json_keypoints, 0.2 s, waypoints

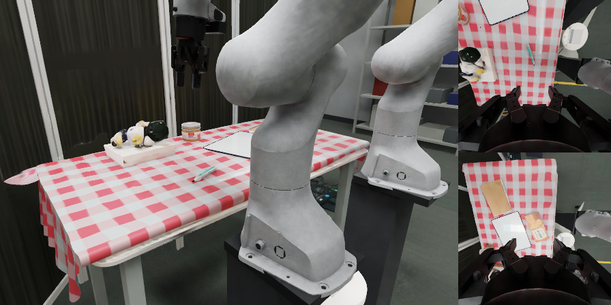R 341 -259 348, 5 -1 -100, -100 2 -5, 85. L 345 226 295, 2 11 -99, -100 -3 -2, 63. Camera -323 641 378, 72 -60 -33, -64 -77 0
{"right": {"points": [335.8, -258.3, 468.2, 393.8, -260.4, 350.8, 289.0, -258.6, 345.9]}, "left": {"points": [342.3, 213.2, 414.3, 303.2, 224.6, 294.0, 386.5, 227.1, 296.0]}}

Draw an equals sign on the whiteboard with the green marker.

{"right": {"points": [335.2, -257.8, 477.8, 392.8, -259.9, 360.2, 287.9, -258.1, 355.7]}, "left": {"points": [349.0, 200.3, 400.0, 319.0, 217.0, 280.5, 383.9, 220.6, 282.4]}}
